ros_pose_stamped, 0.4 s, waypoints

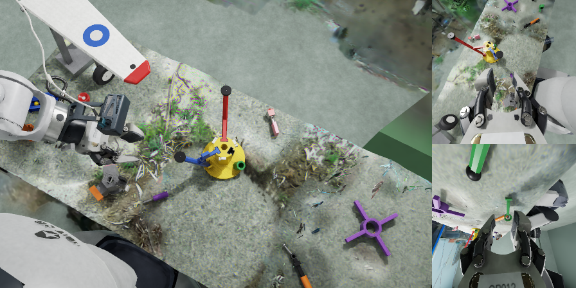R 277 -532 65, -4 37 -93, -99 -13 -1, 35. L 327 46 222, 29 -77 -57, -93 -36 0, 36. Camera 176 -213 956, 30 17 -94, 48 -88 0
right_pose: {position: {x: 0.2771, y: -0.5325, z: 0.0650}, orientation: {x: -0.740, y: 0.645, z: 0.140, w: 0.130}}
right_gripper: {position: 0.0351}
left_pose: {position: {x: 0.3267, y: 0.0461, z: 0.2219}, orientation: {x: 0.730, y: -0.503, z: 0.380, w: 0.262}}
left_gripper: {position: 0.0363}

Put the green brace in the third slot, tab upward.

right_pose: {position: {x: 0.2692, y: -0.5528, z: 0.0531}, orientation: {x: -0.739, y: 0.645, z: 0.147, w: 0.126}}
right_gripper: {position: 0.0362}
left_pose: {position: {x: 0.3269, y: 0.0459, z: 0.2220}, orientation: {x: 0.730, y: -0.504, z: 0.380, w: 0.262}}
left_gripper: {position: 0.0365}
